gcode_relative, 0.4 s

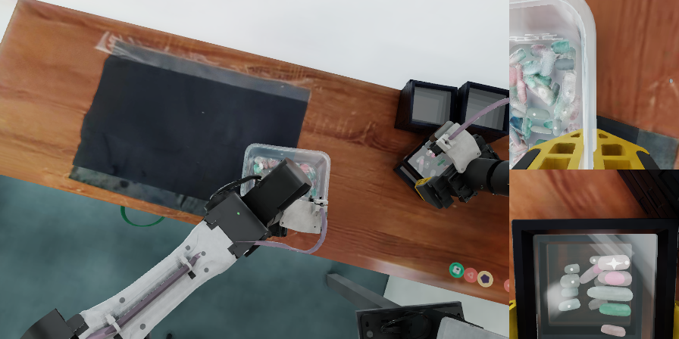R 304 -392 52, 31 22 -93, 60 -80 1, 87. L 264 -77 43, 14 -36 -92, -95 20 -23, 2. Camera 211 -18 737, 18 -2 -98, -9 -100 0

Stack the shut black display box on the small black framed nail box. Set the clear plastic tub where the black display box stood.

T1 G91 G1 X-1.1 Y-0.2 Z-3.9 A0.0 B0.2 C0.0 S82.0
T2 G91 G1 X-0.3 Y0.4 Z-0.8 A0.1 B0.0 C0.0 S0.0
